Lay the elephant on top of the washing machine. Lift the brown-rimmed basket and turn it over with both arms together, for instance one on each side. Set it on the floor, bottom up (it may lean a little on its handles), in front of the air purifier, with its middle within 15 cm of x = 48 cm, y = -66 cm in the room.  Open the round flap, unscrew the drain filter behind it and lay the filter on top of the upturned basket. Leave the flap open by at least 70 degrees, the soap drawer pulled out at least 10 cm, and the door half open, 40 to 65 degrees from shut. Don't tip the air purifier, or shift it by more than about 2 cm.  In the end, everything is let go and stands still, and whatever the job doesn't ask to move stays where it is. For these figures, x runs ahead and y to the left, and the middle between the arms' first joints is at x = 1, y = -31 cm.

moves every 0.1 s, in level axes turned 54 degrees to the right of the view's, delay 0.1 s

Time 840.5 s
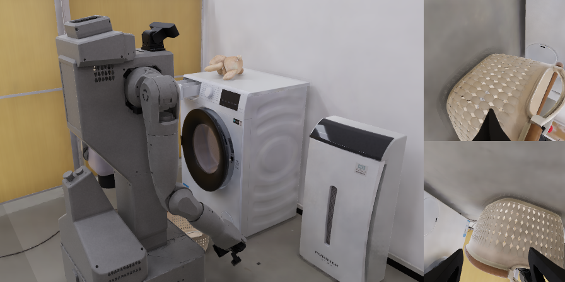C562 R533760305420558516498524403064e567650222 L425760290554555564524418551000e424643196

R501499502 L502501499
L500501497
L500501498
hold
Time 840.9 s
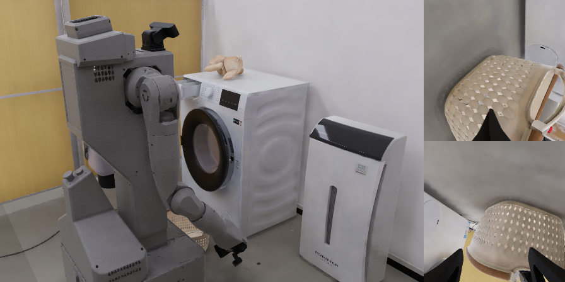C562 R534761305420558516498524403064e568649223 L426761290554555564524418551000e425643198

hold
hold
R495506497 L508512503
R488512494 L517524507
R482514492 L527525509
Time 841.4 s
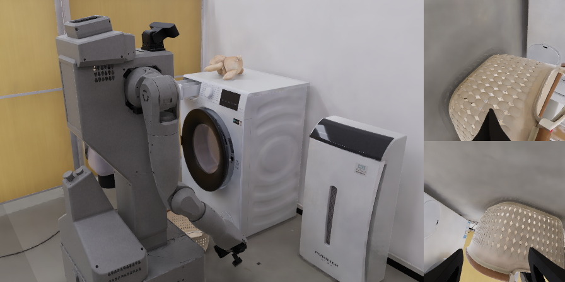C562 R533762305421559516498524403064e568649224 L426765288554556563524418552000e426644200

R480513494 L531513517
R480508498 L531503515
R479504499 L528501508
R481502500 L530500502
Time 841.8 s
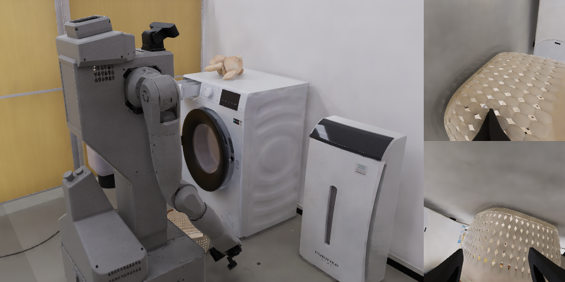C562 R528767301421559515499524403064e566649227 L437770293553556564524418551000e433646208

R484501500 L533501499
R485500499 L533501500
R487500499 L529499502
R488500499 L524498502
